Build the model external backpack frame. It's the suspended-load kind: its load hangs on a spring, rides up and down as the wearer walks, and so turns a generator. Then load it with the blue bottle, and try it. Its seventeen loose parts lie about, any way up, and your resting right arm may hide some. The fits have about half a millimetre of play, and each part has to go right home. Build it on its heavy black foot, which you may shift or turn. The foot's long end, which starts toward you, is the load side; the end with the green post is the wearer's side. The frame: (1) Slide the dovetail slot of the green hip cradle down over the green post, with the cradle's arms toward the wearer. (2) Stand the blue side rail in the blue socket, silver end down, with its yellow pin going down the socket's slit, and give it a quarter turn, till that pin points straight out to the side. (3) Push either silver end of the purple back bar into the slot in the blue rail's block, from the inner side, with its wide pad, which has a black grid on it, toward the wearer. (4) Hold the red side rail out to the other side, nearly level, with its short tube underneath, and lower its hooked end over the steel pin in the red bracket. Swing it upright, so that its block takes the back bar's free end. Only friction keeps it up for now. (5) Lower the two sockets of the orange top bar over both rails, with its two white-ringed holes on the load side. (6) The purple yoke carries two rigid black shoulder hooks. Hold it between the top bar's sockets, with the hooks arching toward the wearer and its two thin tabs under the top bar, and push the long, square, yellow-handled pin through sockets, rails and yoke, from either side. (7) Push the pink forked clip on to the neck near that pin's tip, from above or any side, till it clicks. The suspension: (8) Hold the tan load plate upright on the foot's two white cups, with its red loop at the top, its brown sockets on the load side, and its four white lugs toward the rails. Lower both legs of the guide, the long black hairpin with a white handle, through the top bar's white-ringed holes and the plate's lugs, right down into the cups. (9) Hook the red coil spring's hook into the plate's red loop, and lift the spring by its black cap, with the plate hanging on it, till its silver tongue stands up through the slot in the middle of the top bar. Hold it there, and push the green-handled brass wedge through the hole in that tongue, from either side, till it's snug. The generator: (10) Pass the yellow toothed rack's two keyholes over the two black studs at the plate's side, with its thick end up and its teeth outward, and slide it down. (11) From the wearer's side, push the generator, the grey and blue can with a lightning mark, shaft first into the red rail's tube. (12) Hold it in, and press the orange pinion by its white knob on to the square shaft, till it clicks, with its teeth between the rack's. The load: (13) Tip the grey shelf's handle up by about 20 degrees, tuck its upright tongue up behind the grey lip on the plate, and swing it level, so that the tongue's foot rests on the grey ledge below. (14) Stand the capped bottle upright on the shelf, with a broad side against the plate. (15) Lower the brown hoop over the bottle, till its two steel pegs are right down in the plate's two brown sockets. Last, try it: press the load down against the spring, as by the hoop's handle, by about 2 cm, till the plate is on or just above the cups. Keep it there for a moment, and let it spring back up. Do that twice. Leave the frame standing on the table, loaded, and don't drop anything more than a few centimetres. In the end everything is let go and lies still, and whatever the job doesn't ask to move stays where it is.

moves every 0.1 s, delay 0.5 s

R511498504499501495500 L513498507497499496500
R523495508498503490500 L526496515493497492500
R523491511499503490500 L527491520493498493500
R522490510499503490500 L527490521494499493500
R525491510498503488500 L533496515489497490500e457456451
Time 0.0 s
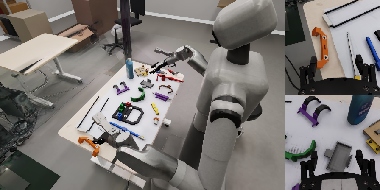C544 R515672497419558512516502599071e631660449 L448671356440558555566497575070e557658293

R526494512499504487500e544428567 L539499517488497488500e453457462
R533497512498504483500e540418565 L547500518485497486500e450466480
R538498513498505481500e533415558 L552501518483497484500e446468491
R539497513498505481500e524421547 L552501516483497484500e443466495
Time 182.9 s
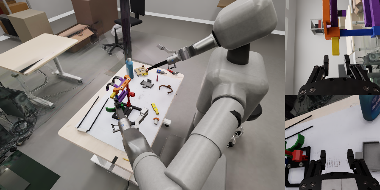C544 R513664487415551511535541584040e640597493 L465649392462499592498600500027e516601273

R514517513504498496500
R513517513504497496500
R516522516507494495500
R521528521508494493500
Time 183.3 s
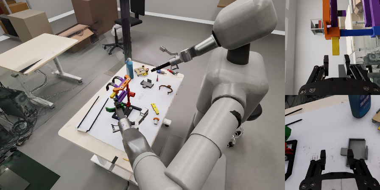C544 R519671494416553512533532589040e643595492 L465649392462499592498600500027e516601273

R521528521507494492500
R519528519506494492500
R516525516506494493500
R510516509504496496500
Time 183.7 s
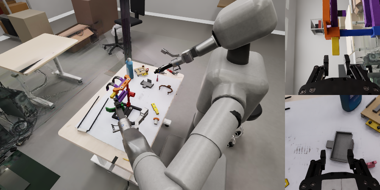C544 R526678499418556512529522593040e644594491 L465649392462499592498600500027e516601273

R508514508502497496500
R507514507502496496500
R507513508502496497500
R506511506502497497500
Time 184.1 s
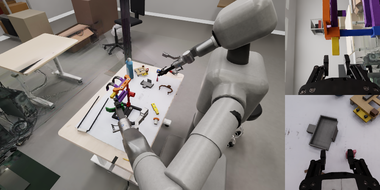C544 R533689507423563511522510597040e643595492 L465649392462499592498600500027e516601273

R505509505502498497500
R503507503
R503507503501499499500
R503507502501498498500
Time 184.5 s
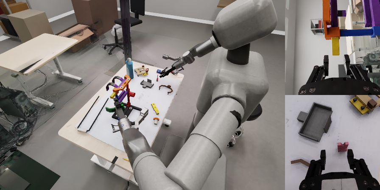C544 R537695510426567509516505599040e642596492 L465649392462499592498600500027e516601273

R502506502
R502505503501498499500
R501504502
R500503501
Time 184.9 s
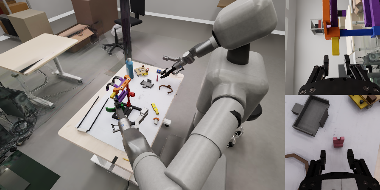C544 R539698512428569509514502599040e642597492 L465649392462499592498600500027e516601273

hold
hold
hold
R492508501
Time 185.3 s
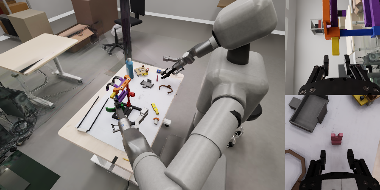C544 R540700513429570508511500599040e641597492 L465649392462499592498600500027e516601273

R486513501500500499500
R484514500
R488507502
R491505503
R491506503
R491506502
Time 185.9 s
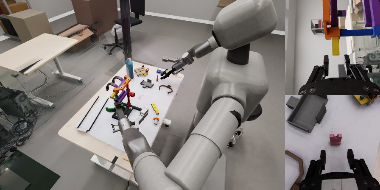C544 R539702514430571507511500599040e640599493 L465649392462499592498600500027e516601273

R493504501
R494503502
R494503502
R494504502
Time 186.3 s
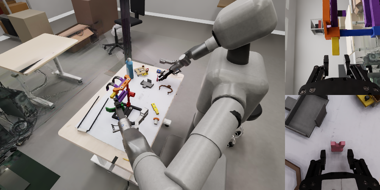C544 R535706514430571507511500599040e636603494 L465649392462499592498600500027e516601273

R494504502
R496502501
R498500501500501500460
R499499501500501500460
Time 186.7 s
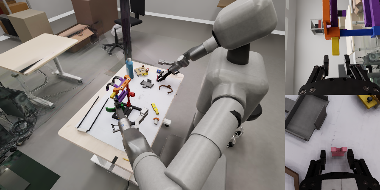C544 R532708514430571507511500599040e634606494 L465649392462499592498600500027e516601273

R498499500500500500472
R498499500500500500479
R498498500500500500479
R498498500500500501479
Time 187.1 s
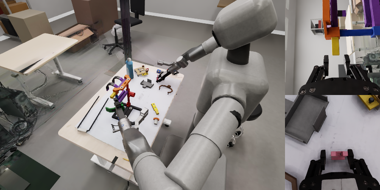C544 R531710514430571507511500599034e632607494 L465649392462499592498600500027e516601273

R498499500
hold
hold
hold
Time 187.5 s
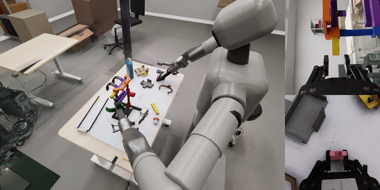C544 R531710514431572508511500599021e632607495 L465649392462499592498600500027e516601273

hold
R500484499 L506488507496496495500
R499469499 L511476514491493489500
R489461494506497504490 L512464521491493489500
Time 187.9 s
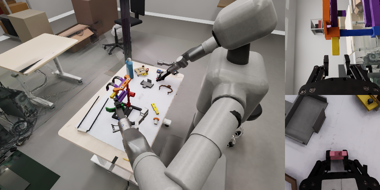C544 R530710514430571508511500599021e633607494 L465649392462499592498600500027e516601273

R481462486511493507490 L508465524492493490500
R478469478512491508490 L505470527492494490500
R478474480513491508490 L503473529492495490500
R485485485508494505490 L502480520495497494500
R484485484508494505490 L500481521495497495500
R480481482511492506490 L496485524491494490500
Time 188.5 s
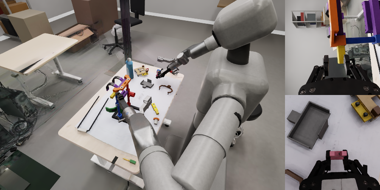C544 R528699512428569509508495600021e636603494 L468643397454518587515598488027e518597271

R484485483507494505490 L497482522495496495500
R484486484508494505490 L495481521495496495500e482495527
R480482481512492507490 L492487523491493490500e478491537
R484486484507494505490 L494484521496496494500
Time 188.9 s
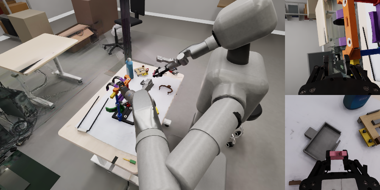C544 R521690505421560511498480598021e636602494 L469636406451534580530593479027e512594277

R484487484507494505490 L494485520495496494500
R480483482512491507490 L491490521491493490500
R485488484507494505490 L493485519495496495500
R485488485507494505490 L493489517495496494500
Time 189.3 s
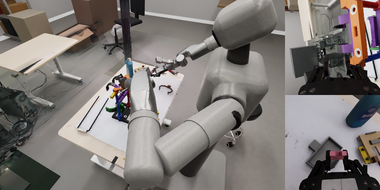C544 R514684499415552511491465593022e635603494 L468632414451550571544585471027e504591288

R480483481512492507490 L491494518491493489500
R484487485508494505490 L492490516495495494500
R485488484507494505490e495511499 L492492515495495494500
R480484481512492506490e492513499 L493500516491493489500
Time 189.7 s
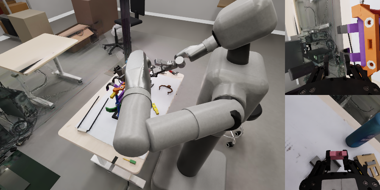C544 R507679492411544508485452587022e632605495 L466628422453562563556576467027e497585302

R486491486507495504490 L494496513494495494500
R485489486507495505490 L493505514494495494500
R480484483512492507490 L493518517491493490500
R485488486507494505490 L495512514494495493500
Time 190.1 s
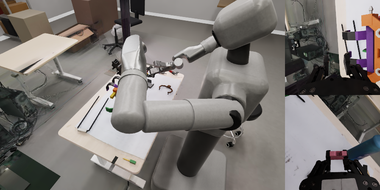C544 R501673486407536505481440578022e629608495 L463626428457573553566566464027e495579315

R485490488507495505490 L497502505
R480486483512492507490 L498498500
R475483477514490508490
R475483478513491508490
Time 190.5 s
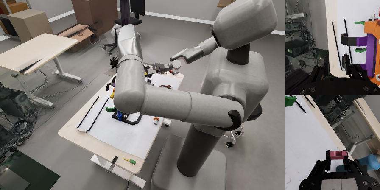C544 R494669479404529500478429567022e626612495 L461629434463583542577552463027e495575327

R475484477513491508490 Le502493499
R475484477514490508490 Le502492499
R476485478514490508490 L498498499
R476485478513490508490e479511495
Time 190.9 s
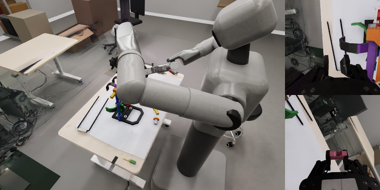C544 R487664472402521493479418553022e621615495 L461631436465586538580548464027e496574334

R485491487507494505490e488509496
R487492490506496505490
R486493488509495505490
R484491486508494505490
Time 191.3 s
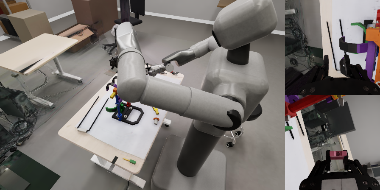C544 R478658463402512482483407532022e613618494 L461631436466586538580548464027e496573334

R490494493504497503490
R492496494504498503490 Le502494500
R492495493505497503490 Le502493500
R492495493504497503490
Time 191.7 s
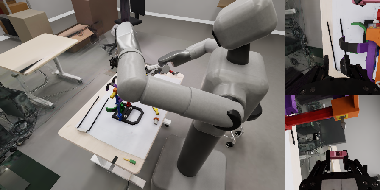C544 R471654456404507474488402517022e607621493 L461630436465586538580548464027e496572334

R494495495503498502490
R495496495503498502490
R495496496503498502490
R494497496503498502490
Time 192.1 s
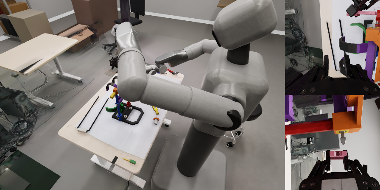C544 R467653452405505469492401509022e602622492 L461630436466586538580548464027e497572334

R494496496503498502490
R496496497
R498497499 Le502495500
Le502495500
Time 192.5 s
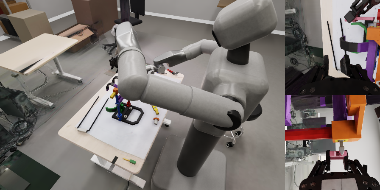C544 R465651450406504466494400504022e599622492 L460630436465586538580548464027e497571334

L498499500
hold
hold
hold
